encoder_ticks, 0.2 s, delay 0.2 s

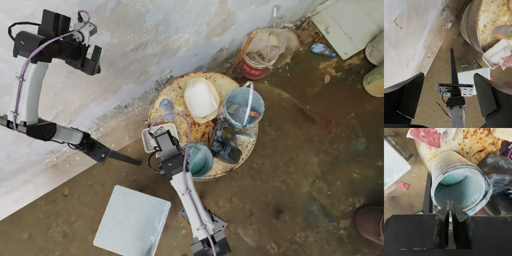R joints 56 80 69 -60 4 -15, 169 -99 248, 24 22 -95, 92 -35 15, 4. L joints 11 86 110 -87 4 9, 277 357 401, 45 1 -89, 2 -100 0, 87. Camera 113 -195 1194, 19 12 -98, 51 -86 -1
2683,2957,2828,1362,2097,1877,4,2174,3031,3298,1056,2098,2149,87

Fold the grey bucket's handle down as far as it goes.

2572,2840,2718,1451,2001,1749,2,2174,3031,3298,1056,2098,2149,87
